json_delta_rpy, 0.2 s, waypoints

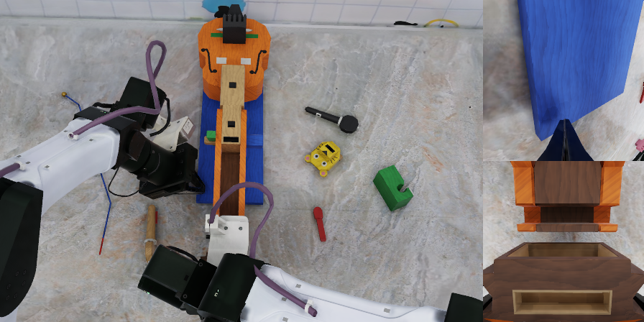R 208 16 66, 41 0 -91, -1 -100 0, 79. L 374 64 32, 0 -61 -79, -1 -79 61, 0. Camera 1 8 841, 47 -2 -88, 1 -100 2

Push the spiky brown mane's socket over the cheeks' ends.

{"right": {"position": {"x": 4.1, "y": -3.2, "z": -3.2}, "rotation": {"roll": -0.8, "pitch": -0.9, "yaw": -0.6}, "grip": 0.41}, "left": {"position": {"x": -0.3, "y": 0.5, "z": -0.2}, "rotation": {"roll": -0.2, "pitch": 0.0, "yaw": 0.2}}}
